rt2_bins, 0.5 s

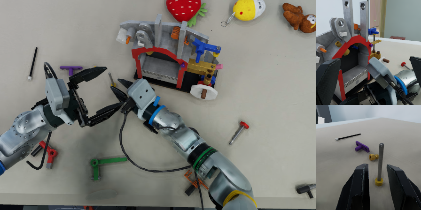R 368 59 55, 64 77 -8, 77 -64 1, 24. L 306 55 180, 45 -89 10, -89 -45 1, 81. Camera 80 -42 663, 36 0 -93, 0 -100 0

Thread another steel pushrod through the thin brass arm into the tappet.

0 139 138 126 128 127 132 180 128 128 128 128 128 128 1
